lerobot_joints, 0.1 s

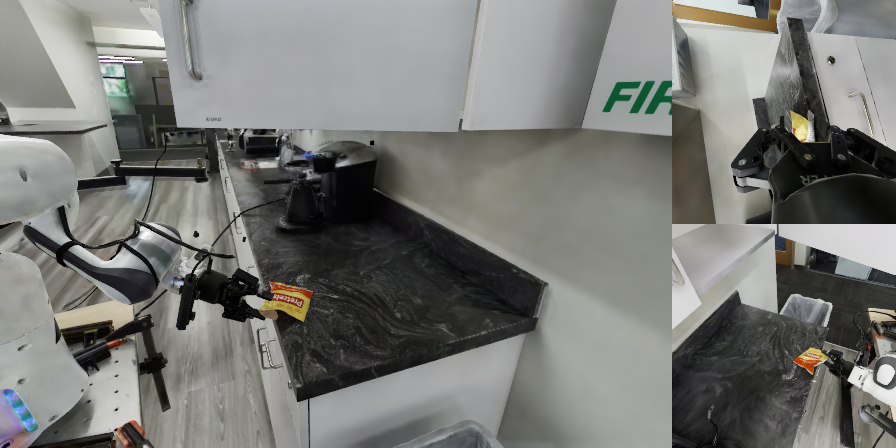R joints -59 -80 127 -150 -31 171 67, 405 85 233, 74 -59 -33, -21 27 -94, 61. Camera 181 -557 707, 51 78 -36, 84 -54 2
{"j1.pos": -59.0, "j2.pos": -79.9, "j3.pos": 126.9, "j4.pos": -150.0, "j5.pos": -31.3, "j6.pos": 170.6, "j7.pos": 67.2, "grip.pos": 69}

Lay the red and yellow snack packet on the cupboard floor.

{"j1.pos": -60.1, "j2.pos": -81.1, "j3.pos": 126.4, "j4.pos": -149.1, "j5.pos": -32.6, "j6.pos": 172.4, "j7.pos": 67.5, "grip.pos": 70}
